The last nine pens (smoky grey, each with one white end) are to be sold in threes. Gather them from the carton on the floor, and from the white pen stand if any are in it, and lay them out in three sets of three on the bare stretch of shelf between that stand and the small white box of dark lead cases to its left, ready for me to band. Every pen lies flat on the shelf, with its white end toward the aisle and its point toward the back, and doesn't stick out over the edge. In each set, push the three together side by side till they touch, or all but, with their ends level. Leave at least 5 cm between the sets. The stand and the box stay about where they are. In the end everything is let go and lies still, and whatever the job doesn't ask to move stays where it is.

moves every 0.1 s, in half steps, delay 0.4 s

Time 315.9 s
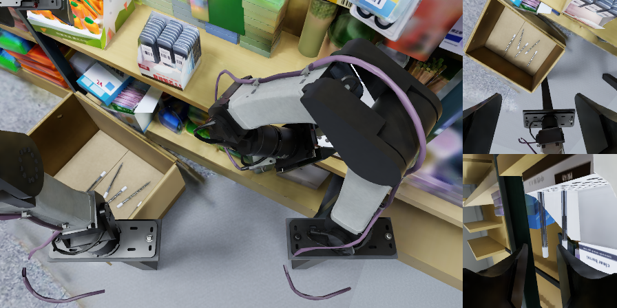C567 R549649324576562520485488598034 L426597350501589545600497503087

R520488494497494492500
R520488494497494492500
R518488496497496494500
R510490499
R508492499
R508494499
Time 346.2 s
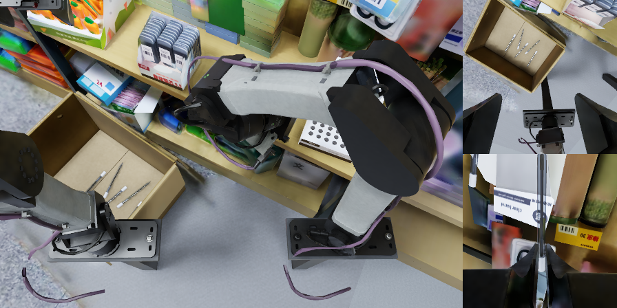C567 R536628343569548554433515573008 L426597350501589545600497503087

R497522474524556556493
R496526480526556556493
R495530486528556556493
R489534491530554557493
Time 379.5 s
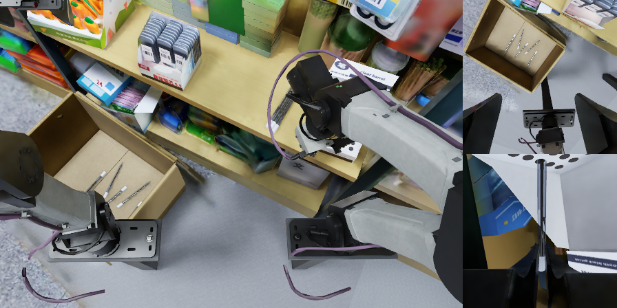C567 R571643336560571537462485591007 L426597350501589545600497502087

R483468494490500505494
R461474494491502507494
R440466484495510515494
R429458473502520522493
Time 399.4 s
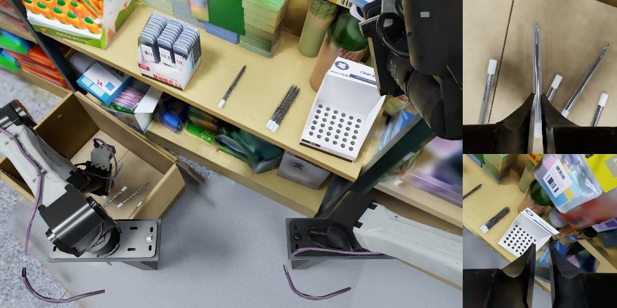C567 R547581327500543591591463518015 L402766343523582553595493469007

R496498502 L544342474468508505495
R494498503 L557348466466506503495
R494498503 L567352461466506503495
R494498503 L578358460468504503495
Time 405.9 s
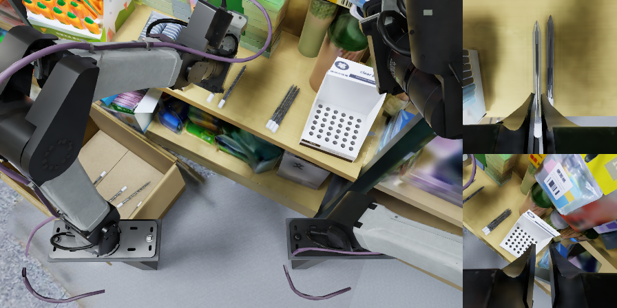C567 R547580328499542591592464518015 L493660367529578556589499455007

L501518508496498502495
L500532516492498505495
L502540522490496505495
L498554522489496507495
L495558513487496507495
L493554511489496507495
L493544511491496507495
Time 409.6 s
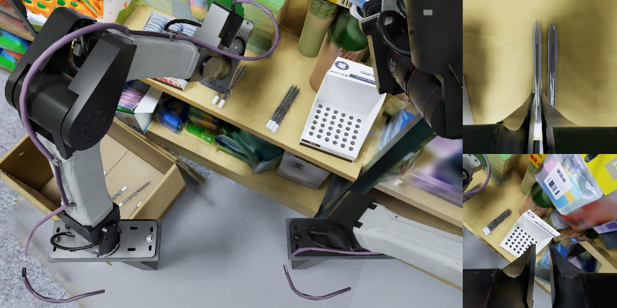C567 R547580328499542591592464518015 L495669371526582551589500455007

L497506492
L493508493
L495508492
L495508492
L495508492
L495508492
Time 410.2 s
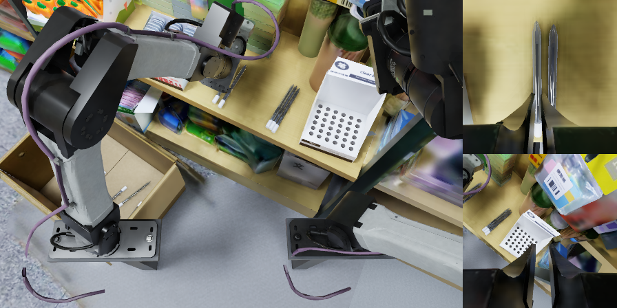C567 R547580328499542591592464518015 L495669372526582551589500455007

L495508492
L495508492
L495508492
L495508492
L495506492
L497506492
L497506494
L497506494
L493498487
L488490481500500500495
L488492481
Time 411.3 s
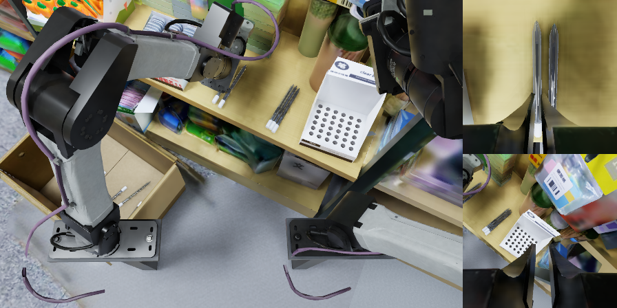C567 R547580328499542591592464518015 L495669371525582552590500456007

L495492488
L500496498
hold
L502504504
L507508509
L507508509
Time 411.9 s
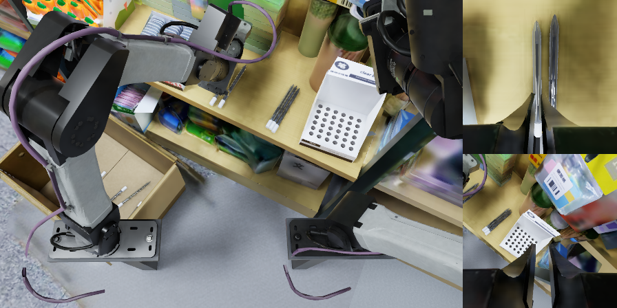C567 R547580328499542591592464518015 L494668369525581552590500456007

L507508509
L507506509
L507506509
L507508509
L507508509
L507506509
L507506509
L507508509
L507506509
L507506509
L505506510
L507506509
L507508509
L507508509
L507506509
L507506509
L507508509
L507506509
L507506509
L507510511
L507512513
L509514513
L510516515
L510516515
L510514515
L510512515
L510510515
L510510515
L510510515
L510510515
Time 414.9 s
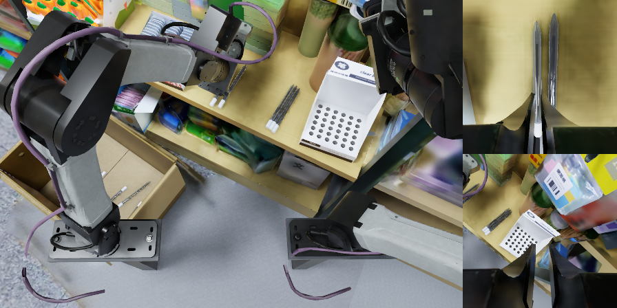C567 R547580328499542591592464518015 L494668369525582552590500456007

L510510515
L507510511
L505506508
L502504504
L500504502
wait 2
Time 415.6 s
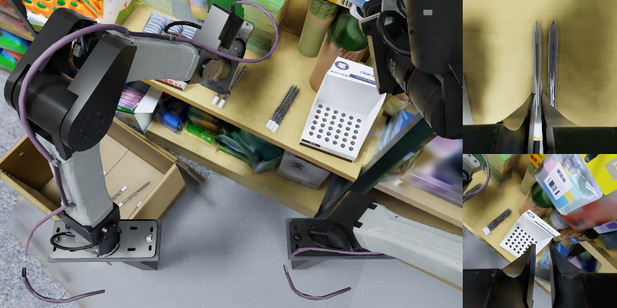C567 R547580328499542591592464518015 L495669371525582552590500456007

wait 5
L500504498
L500504498498500502514
L498504498498500502510
L498504496498500502507
L497504494
L497504494
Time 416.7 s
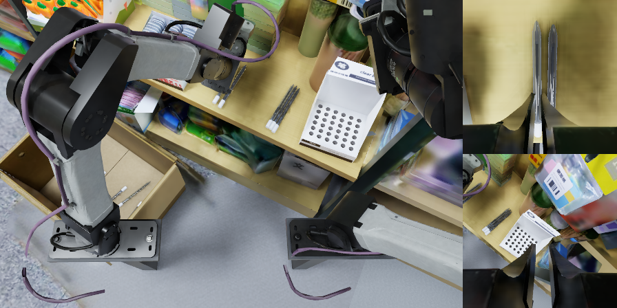C567 R547580328499542591592464518015 L495669371525581552590500456007

L497504494
L502452504509500493500
L509400511521500486500
L501382490524500484500
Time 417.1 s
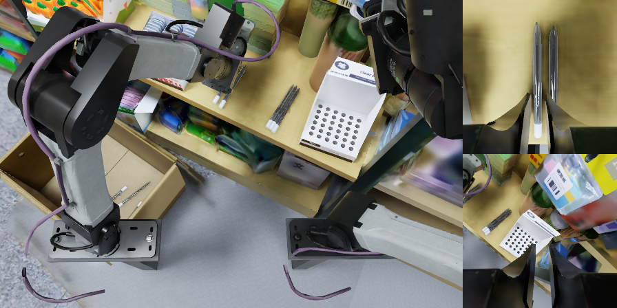C567 R547580328499542591592464518015 L496669372525581552590501456016

L491376467528502481500
L452416422521510486500
L419460393513518491500
L397510392507524493500
L392536406508528495500
L396562428506530497500
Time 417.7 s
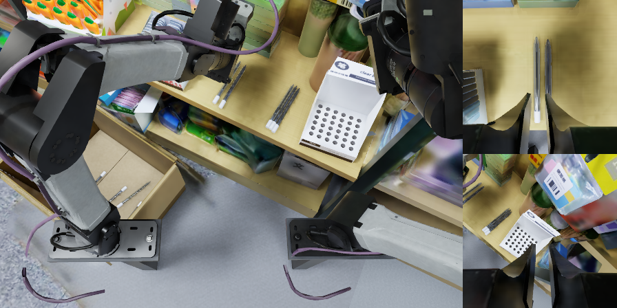C567 R547580328499542591592464518015 L495655370531573561589499455016

L409580435504534500500
L416598446500536498507
L421612452496538498507
L428616465496538498508
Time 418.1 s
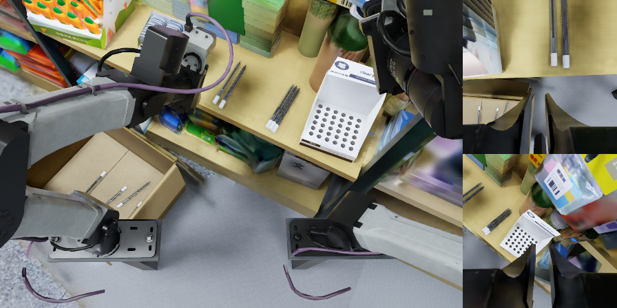C567 R547580328499542591592464518015 L480656355534572561588498453016

L433616472498540498500
L437606488508538497505
L434602503514538499500
L436606504516536500505
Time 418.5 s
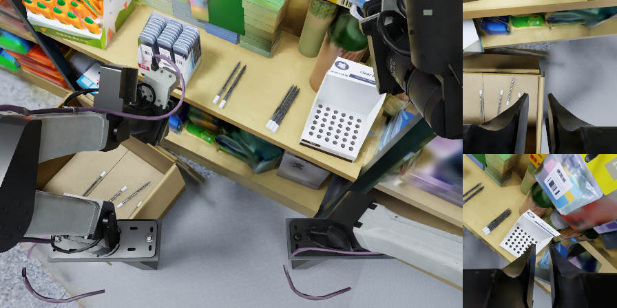C567 R547580328499542591592464518015 L458678343535579550585495447023

L437608510518534500500
L437614512518532502500
L438620504516528502500
L439624496513526505500
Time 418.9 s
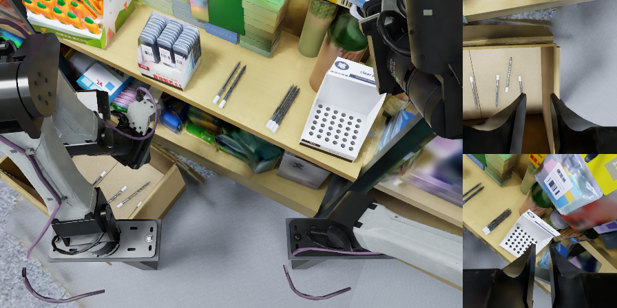C567 R547580328499542591592464518015 L444701337538585537581489442029

L441628488509524507500
L451630473500524504500
L460634458494522503500
L470628457492520501500
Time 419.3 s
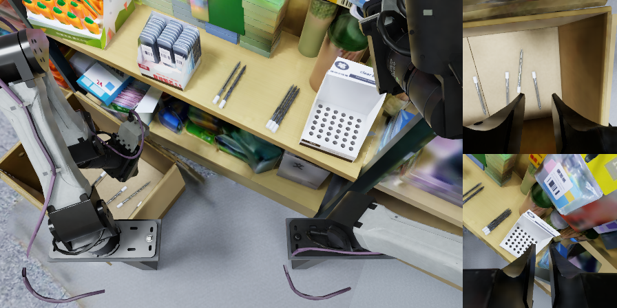C567 R547580328499542591592464518015 L431724337538586534576492436031

L479622454490518499500
L495602452490514497500
L507588451489512493500
L519564450489510491500
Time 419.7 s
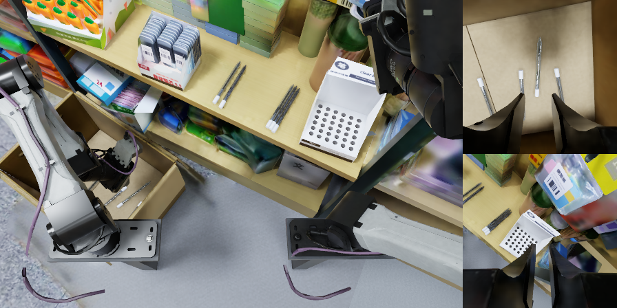C567 R547580328499542591592464518015 L419748338535587534572498431031

L522550456489508489500
L525522465493504489500
L525504471497502486500
L527496469495502486500
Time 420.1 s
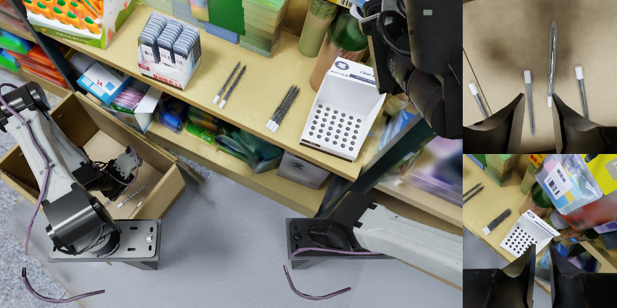C567 R547580328499542591592464518015 L414767337532589533569502428031

L527494471495502486500
L529494471495502486500
L529494471495502486500
L529494471495502486500
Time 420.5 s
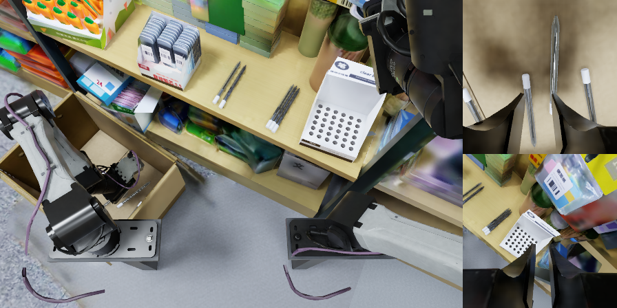C567 R547580328499542591592464518015 L413772337532589533568503427031

L529494471495502486500
L529494471495502486500
L529494471495502486500
L528496475495502486500
L521496484497502490500
L513498493499502494500
L510498495
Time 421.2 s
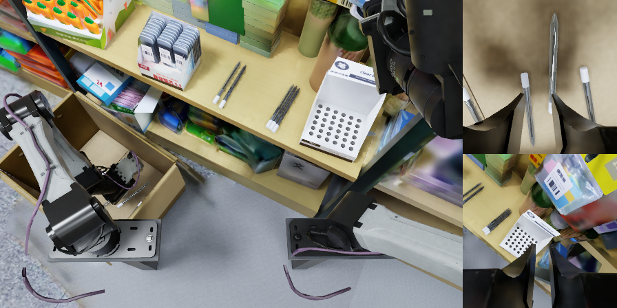C567 R547580328499542591592464518015 L413771336532589533568502427031

L508498495
L508498495
L508498495
L508498495
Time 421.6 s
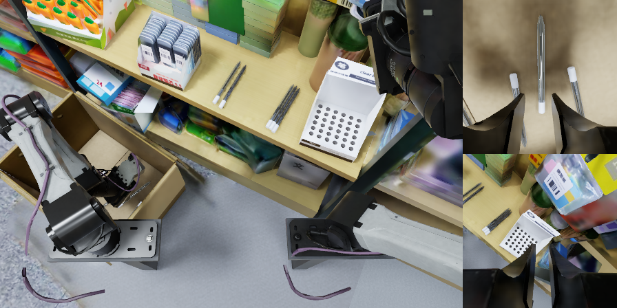C567 R547580328499542591592464518015 L415771334536588532568499426031

L506498497
L506498497
L506498497
L506498497
L506498497
L506498497
L506500497
L504500498
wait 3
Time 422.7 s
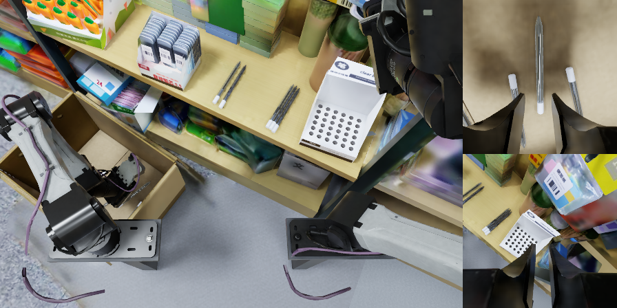C567 R547580328499542591592464518015 L416771333536588532567499426031

L502514500
L504526502502504502500
L504536504
L503534506
L499528510
L495522515504504504500
L495518515504504504500
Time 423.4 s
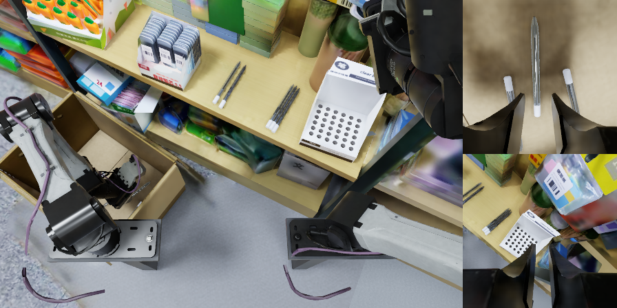C567 R547580328499542591592464518015 L417773332537587531567497426031

L497516512
L497514510
L497514510
L497510510
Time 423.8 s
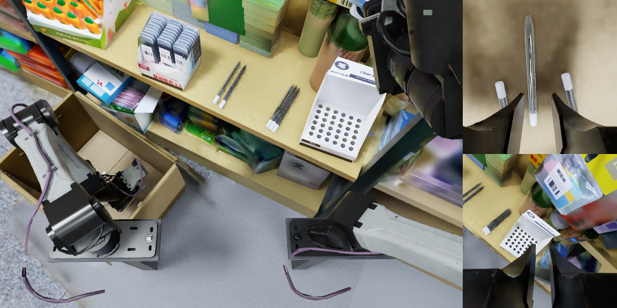C567 R547580328499542591592464518015 L417777332537587531567498426031

L499506510
L501506508
L501506508
L501506508
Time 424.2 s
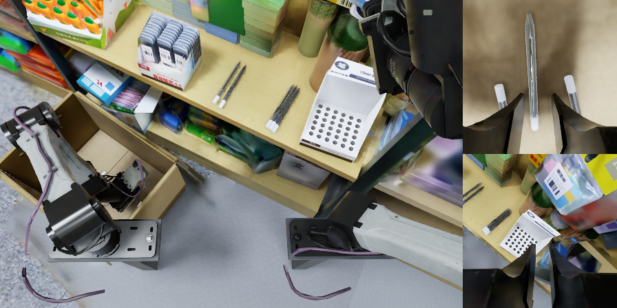C567 R547580328499542591592464518015 L417779332537587531567498425031

L501506506
L501506506
L501506506
L503506506
L503506506
L501506506
L501506506
L501506506
L501510506
L501514506
L501514506502500502485
L501514506502500502485
L500500500500500500490
L500500500
L502500496
hold
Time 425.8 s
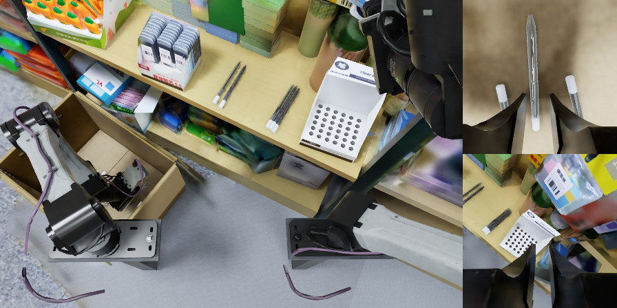C567 R547580328499542591592464518015 L417779332537587531566499425022

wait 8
L500500500500500500484
L500500500500500500484
L496500502500500500494
L496500502500500500494
L496500502500500500494
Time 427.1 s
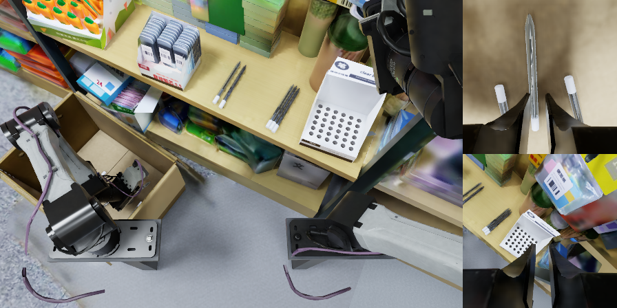C567 R547580328499542591592464518015 L417779332537587531566498425017

L493478509
L489454515502500502494
L491422511496500502494
L480398522496498504494
L470370539497496508494
L471356537493496509495
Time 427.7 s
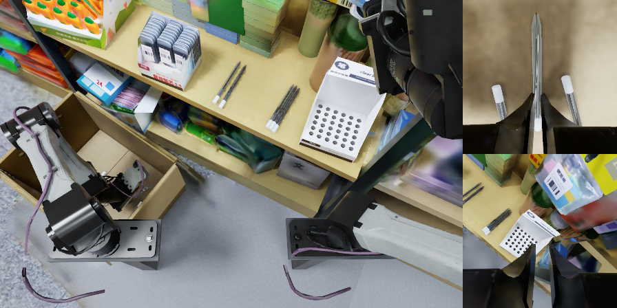C567 R547580328499542591592464518015 L419779330539587530566497425007

L484342526487496509495
L492338517485494510495
L499336512483492510495
L503338508481488510495
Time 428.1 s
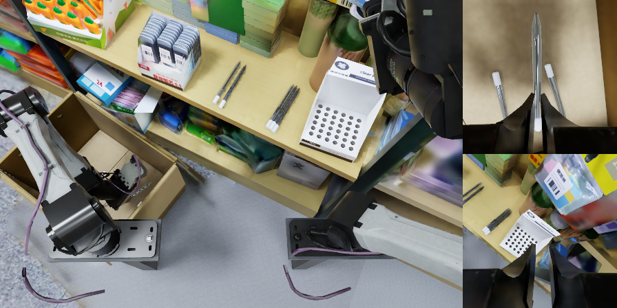C567 R547580328499542591592464518015 L420763329540587528566494425007

L511338505481488510495
L520340498481486510495
L533342493481484508495
L545346488481482508495
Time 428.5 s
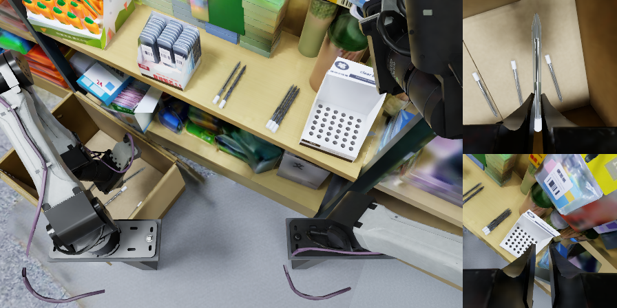C567 R547580328499542591592464518015 L420737333538589525565493424007

L557352482481480508495
L563356482485478508495
L573358485489474507495
L577360490495470507495
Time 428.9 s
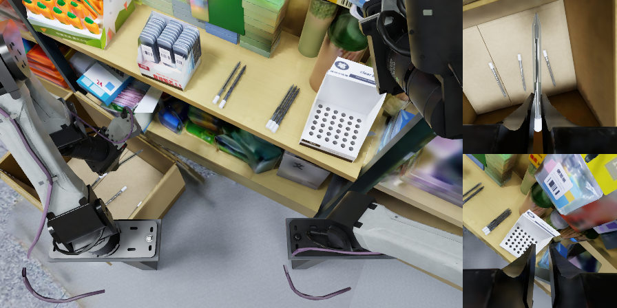C567 R547580328499542591592464518015 L425711336534591523566494425007

L588366493501466506495
L592370497505464506495
L598374512512460503495
L599378528518456502495
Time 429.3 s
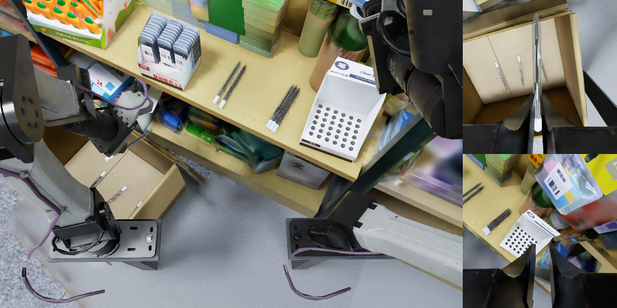C567 R547580328499542591592464518015 L437687338531592525568497426007

L604398558526452499495
L611412588532450499495
L608426614536448498495
L610434636540448496495
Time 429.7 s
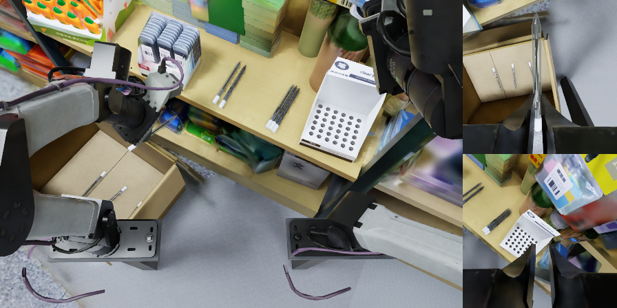C567 R547580328499542591592464518015 L453671337530591529570500429007

L597444649542452494495
L590450654544456494495
L566466644538462496495
L551478630532468497495
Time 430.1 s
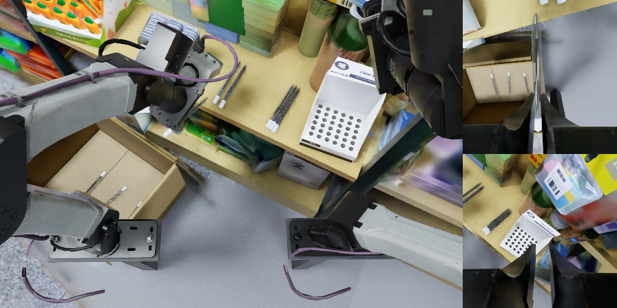C567 R547580328499542591592464518015 L475661344523590537578506437007

L531482606526478497495
L519480589524486498495
L512472563520488496495
L509466549518488494495
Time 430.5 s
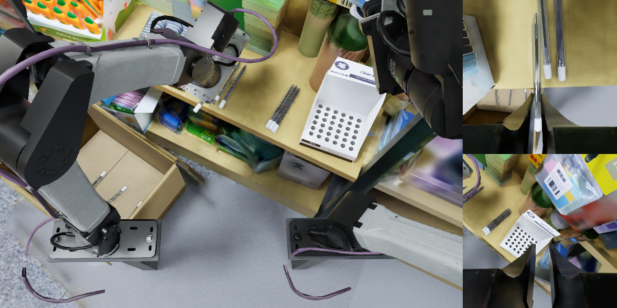C567 R547580328499542591592464518015 L487662361515587546585513449007

L505462546520488494495
L504460544520488494495
L504462544520488494495
L504462544520488494495
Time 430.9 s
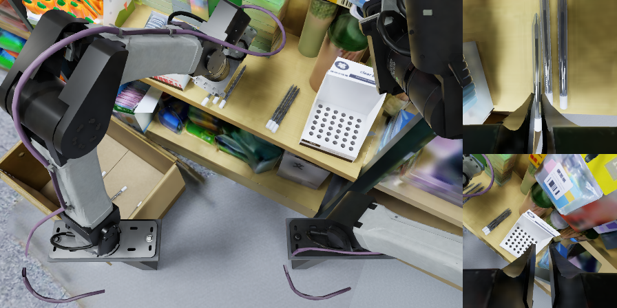C567 R547580328499542591592464518015 L490666366512588546586514451007

L504462544520488494495
L504462544520488494495
L504462544520488494495
L504464542518488494495
L503470532516492496495
L502480520510494497495
L499486510506496497495
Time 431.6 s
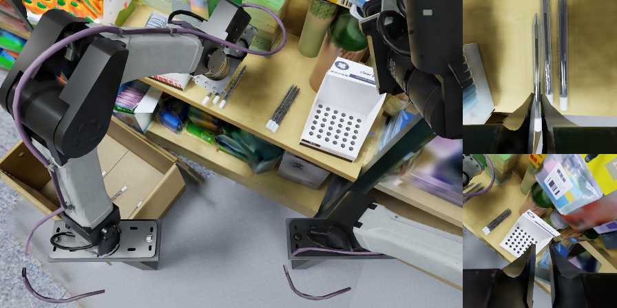C567 R547580328499542591592464518015 L490665367512587547586514451007

L501488508506496497495
L501488508506498497495
L501488508506498497495
L501488508
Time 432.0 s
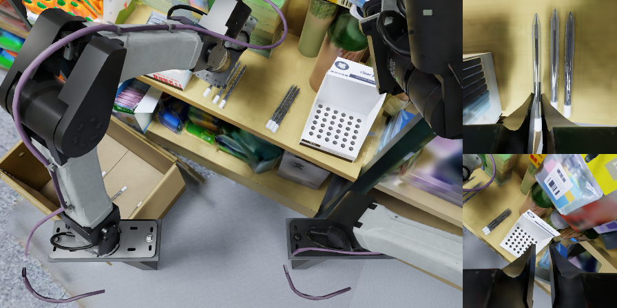C567 R547580328499542591592464518015 L490663371512585552588516455007

L501488508
L501488506
L501488506
L501488508
L501488508
L501488506
L501502508500498500495
L499516508496498502495
L499522510
L497530506494498505495
L496526504494498505495
L501518506
L501512506
L500510504498500502495
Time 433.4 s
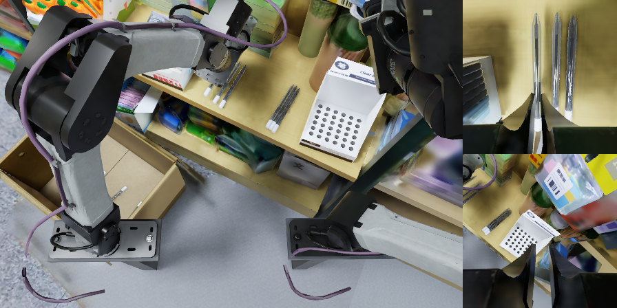C567 R547580328499542591592464518015 L490665372511585551588516455007

L500510504
L500512504
L498512502498500502495
L498514500
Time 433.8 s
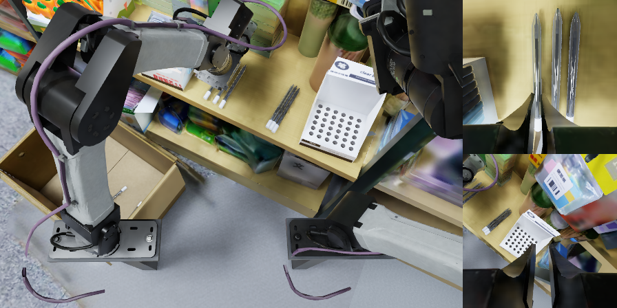C567 R547580328499542591592464518015 L490668372509587549588516455007

L498512500
L498510500
L498510500
L498510498
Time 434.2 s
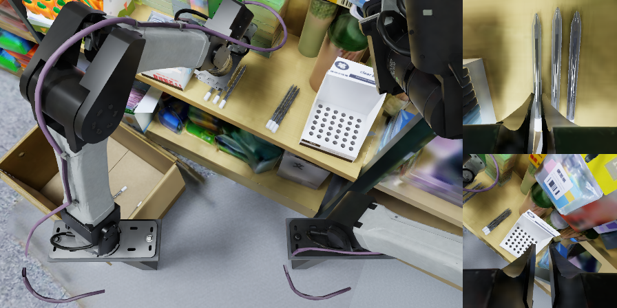C567 R547580328499542591592464518015 L490669372509587548588516455007

L496510498
L496510498
L498510498
L498510498
L496510498
L496508498
L496508498
L498508498
L496510498
L496510498496500502514
L498508498496500502510
L498508498496500502507
L497510494
L497510494
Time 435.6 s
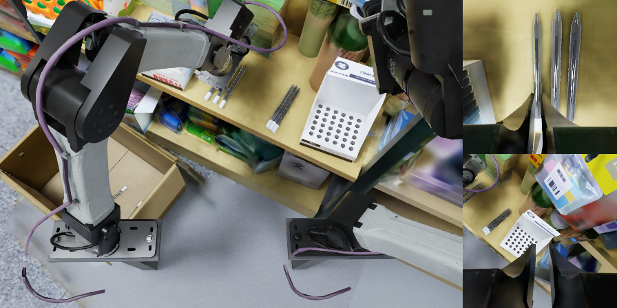C567 R547580328499542591592464518015 L490669372509587549588516455007

L497510492
L495510492
L493488489502500498500
L490466485506500495500
